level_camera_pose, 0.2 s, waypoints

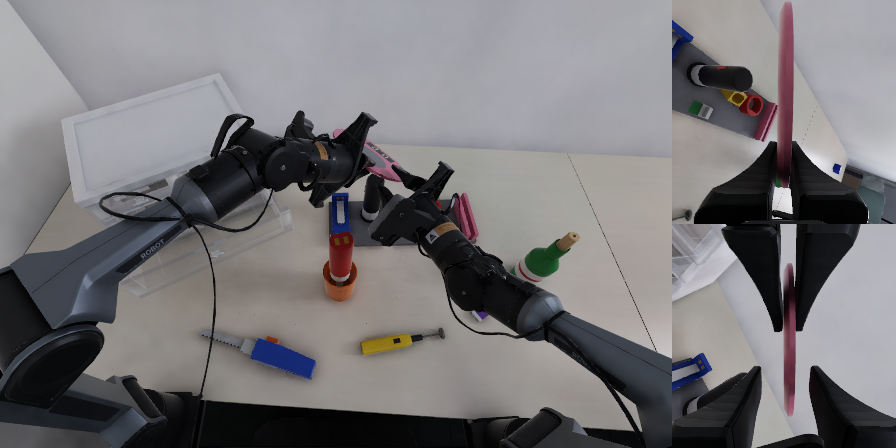R 99 441 363, -40 16 90, 51 -78 37, 37. L 51 415 378, 60 61 51, 49 -79 37, 8. Camera 709, 1 85 53, 100 -1 0
R525610341460516590551422537037 L513604345560561551549421537008

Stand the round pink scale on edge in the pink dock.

R524610343460515590550421536038 L513604345560561551549421536000
